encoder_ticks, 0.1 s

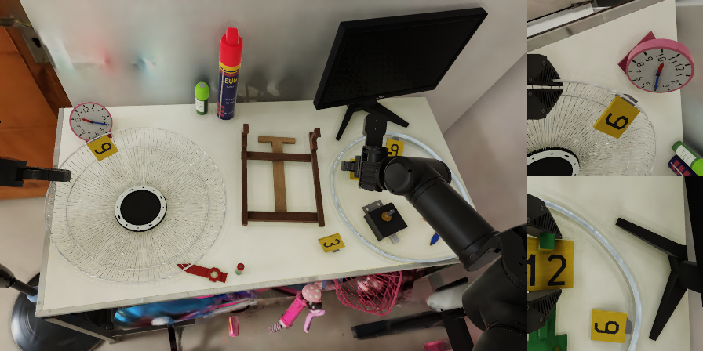R joints -67 -57 79 -68 -105 37 -38, 598 -488 35, 45 -29 -85, -27 -95 18, 63. L joints -69 39 -64 -42 52 49 -47, 623 290 49, 30 -54 -79, -44 -81 39, 3. Camera 158 -11 893, 44 -20 -87, -15 -98 14
1286,1396,2952,1269,857,2465,1616,63,1268,2496,1322,1566,2637,2611,1508,3

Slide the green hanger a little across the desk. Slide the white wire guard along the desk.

1287,1370,2956,1237,874,2468,1641,22,1314,2555,1369,1454,2719,2655,1619,0
